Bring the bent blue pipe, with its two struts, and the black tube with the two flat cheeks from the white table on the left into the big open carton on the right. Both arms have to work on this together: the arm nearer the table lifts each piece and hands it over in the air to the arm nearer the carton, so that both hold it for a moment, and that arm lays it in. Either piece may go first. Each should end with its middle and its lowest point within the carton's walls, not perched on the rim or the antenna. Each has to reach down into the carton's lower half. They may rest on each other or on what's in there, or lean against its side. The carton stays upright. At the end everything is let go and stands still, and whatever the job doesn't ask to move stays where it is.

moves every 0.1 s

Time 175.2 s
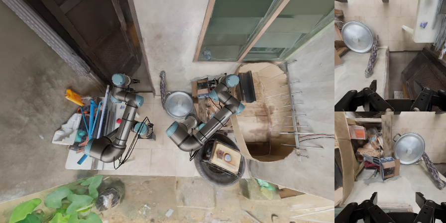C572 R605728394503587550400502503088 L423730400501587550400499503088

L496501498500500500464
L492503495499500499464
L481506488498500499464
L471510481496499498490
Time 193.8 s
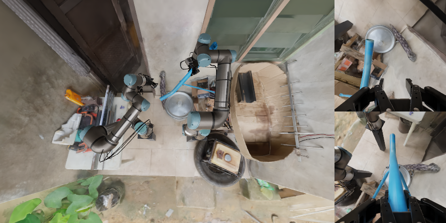C572 R553713408491599495457500590038 L470727396542579544435492576055

R604457480505491490490 L390517478485483507500
R606462478504490491490 L391519475485483506500
R607466476504489492490 L392520472485483506500
R607471473503488494490 L393522468486483506500
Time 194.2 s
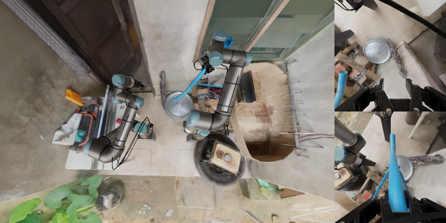C572 R575705404498600498451500587038 L447731392532586540426496568055

R608476471503487495490 L395524464486483505500
R608481468502486496490 L397526461486483505500
R608485467501485497490 L398528457486483505500
R608490465500484498490 L401529454486484505500
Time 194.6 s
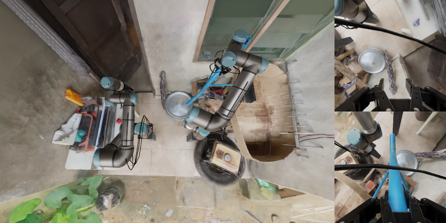C572 R604699397502600501440500580038 L418737382521592533417499555055

R607494463500483499490 L402531450487484504500
R607498462499482500490 L405532447487484504500
R607500461499482501490 L407534444487484504500
R607501461499482501490 L410535440488484503500
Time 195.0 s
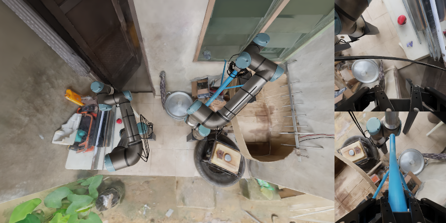C572 R630698388502600501429501570038 L394745371513596525410501543055

R607502461499482501490 L412537437488484503500
R607502461499482501490 L415539434488484503500
R607503461499482501490 L417541431489484503500
R608503461498481501490 L420542429489485503500
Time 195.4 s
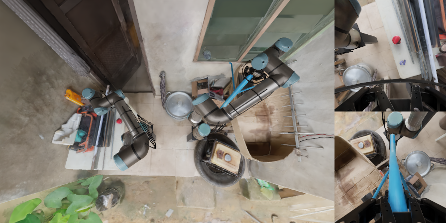C572 R656699379501600500419501559038 L373754356507598518405502531055

R608503461498481501490 L421542428490485503500
R608503461498481501490 L422542427490485502500
R608503460498481501490 L423543426490485502500
R607506460498481501490 L424546427490486502500
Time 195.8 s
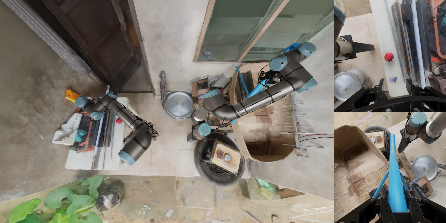C572 R682699371500600498411501545038 L354763339503599510402501519055

R607508460497481501490 L425550429491487502500
R605516460495479502490 L428558433492488502500
R604522459493478502490 L430564437493489501500
R598531461490477503490 L436570445494492501500
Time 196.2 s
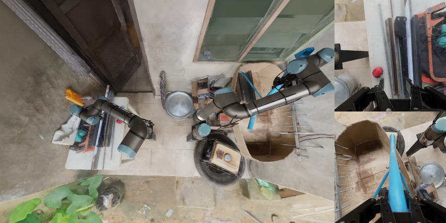C572 R707703361499600495404501529038 L336776323500600504400500508055

R592537462488476503490 L441574451495494500500
R578539467488478503490 L451570461497496500500
R566539471488480502490 L460565469498497500500
R549533478490485501490 L471552478
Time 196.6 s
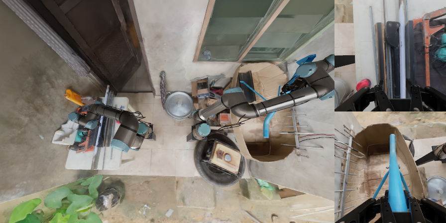C572 R727712353498599485401500511038 L323792313500600500400500504055

R536526483492488501490 L480540485
R523517489494493501490 L488527490
R513511493496496501490 L493516494
R507506496498498500490 L497509497
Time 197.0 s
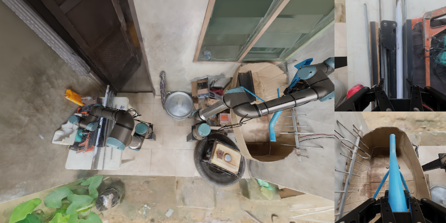C572 R733717350499598480400500504038 L319800311499600500400499503055

R504502498 L499505498
R502501499 L500504499
L500503499
L501502499
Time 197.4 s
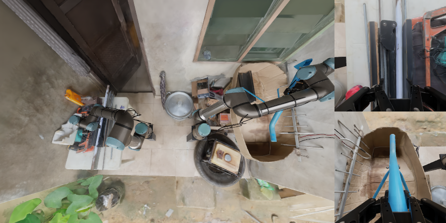C572 R734718350499598479400500503038 L319801310500600500400500503055

R500498499
R499498499
hold
hold
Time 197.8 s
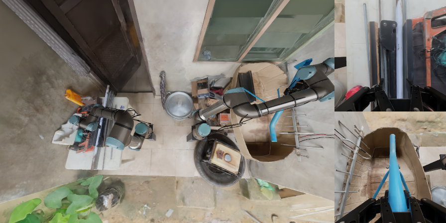C572 R734717350500598479400500503038 L319801310500600500400500503055

hold
hold
hold
R500505499 L500502501500500500473
R500509497 L500504501500500500473
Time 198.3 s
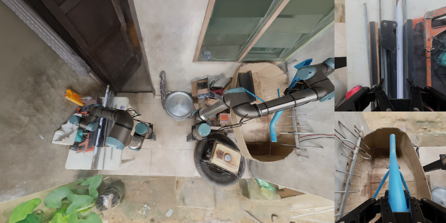C572 R734717350500598479400500503038 L319801310500600500400500503055

R501522492 L500509501500500500473
R501533488 L500515501
R501552481 L500523501500500500486
R501566475 L500530501
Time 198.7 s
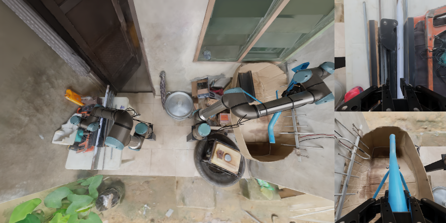C572 R734723348499598479400500503038 L320803310500600500400500503028

R500581470 L501535501
R500592466 L501538500
R500598463 L501536500
R499602462 L501533500
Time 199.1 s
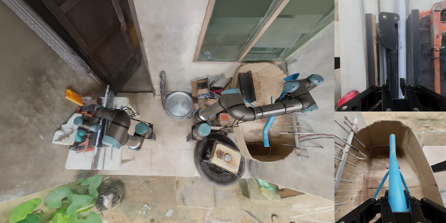C572 R735745339499598479400500503038 L320812310500600500400500503028

R499600463 L501526500
R499598464 L501520501
R499592467 L501515501
R499587470 L501512501
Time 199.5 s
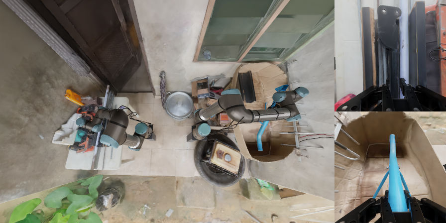C572 R735769331499598479400500503038 L320818310500600500400500503028

R499580474 L502509501
R498575476 L503507500
R499571481 L503506500
R499568485 L503505500
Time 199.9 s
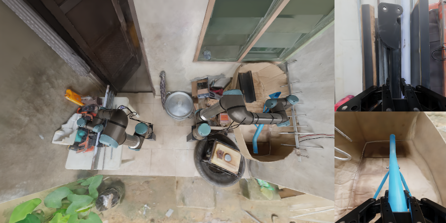C572 R735785325500598479400501503038 L321819310500600500400500503028

R499562497 L503505501
R500558508 L502505501
R500553518 L502505501
R500549526 L501505501
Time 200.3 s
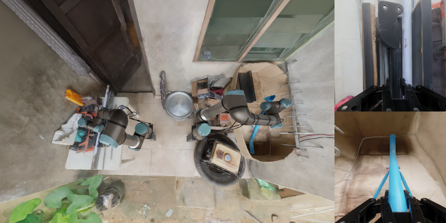C572 R735799325500598479400500503038 L321820310500600500400500503028

R500546529 L501505501
R500543529 L500505500
R500543528 L500505500
R500541527 L500505500
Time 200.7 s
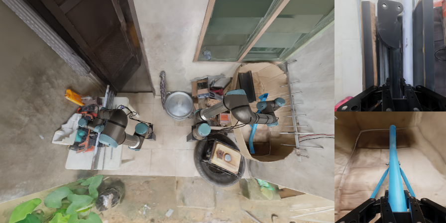C572 R735810332500598479400501503038 L322822310500600500400500503028

R500539523 L500504500
R499537520 L500503500
R499532516
R499528513
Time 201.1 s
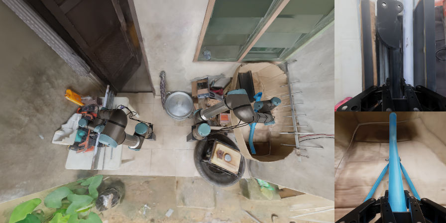C572 R735818337500598479400501503038 L322822310500600500400500503028

R499520509
R499514506
R499509504
R499506503
